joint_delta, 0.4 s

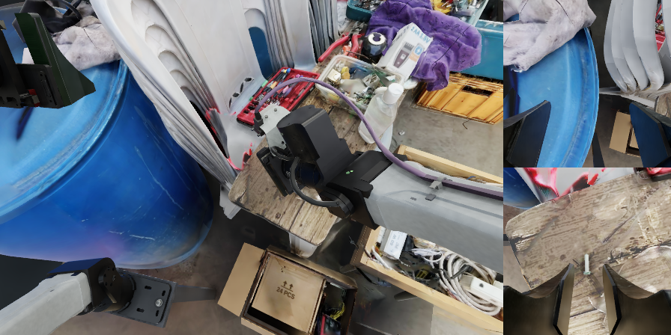R joints 50 105 63 -2 -1 -1, 294 37 61, 45 56 -70, 78 -62 0, 31. L joints 17 59 75 -52 13 9, 276 364 305, 82 1 -57, 2 -100 0, 87. Camera 62 0 558, 42 18 -89, 20 -97 -10

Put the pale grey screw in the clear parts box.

R501522507501498500492
